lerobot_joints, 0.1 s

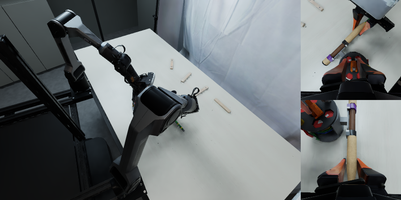R joints 12 114 -61 43 46 -109, 326 -125 32, -1 47 -88, 100 0 -1, 26. L joints -43 100 -58 0 26 -5, 255 -12 90, 31 -32 -89, -72 -69 0, 25. Camera 14 -423 688, 33 51 -79, 84 -54 1
{"right_j1.pos": 12.3, "right_j2.pos": 114.4, "right_j3.pos": -60.8, "right_j4.pos": 42.5, "right_j5.pos": 46.1, "right_j6.pos": -109.5, "right_grip.pos": 26, "left_j1.pos": -43.2, "left_j2.pos": 100.4, "left_j3.pos": -57.7, "left_j4.pos": -0.1, "left_j5.pos": 25.7, "left_j6.pos": -5.0, "left_grip.pos": 25}

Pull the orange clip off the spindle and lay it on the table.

{"right_j1.pos": 12.3, "right_j2.pos": 114.4, "right_j3.pos": -60.8, "right_j4.pos": 42.5, "right_j5.pos": 46.1, "right_j6.pos": -109.5, "right_grip.pos": 0, "left_j1.pos": -43.5, "left_j2.pos": 101.4, "left_j3.pos": -57.6, "left_j4.pos": -0.8, "left_j5.pos": 25.8, "left_j6.pos": -5.1, "left_grip.pos": 24}
